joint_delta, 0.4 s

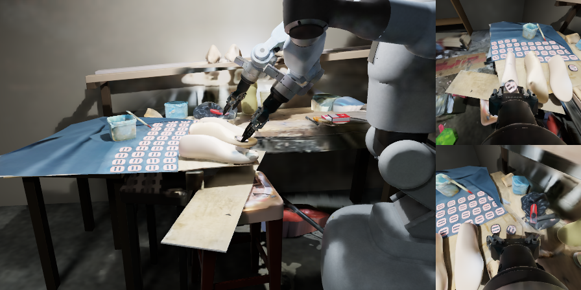R joints 55 44 -118 91 148 -9 34, 609 -361 53, 48 -13 -87, -26 -97 0, 91. L joints 141 68 -92 -115 -143 -21 -75, 481 43 81, 59 9 -80, 11 -99 -3, 50. Camera 336 1107 463, 20 -91 -36, -98 -21 0

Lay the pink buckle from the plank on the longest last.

R491492519499490494509501 L489510519505492492510487
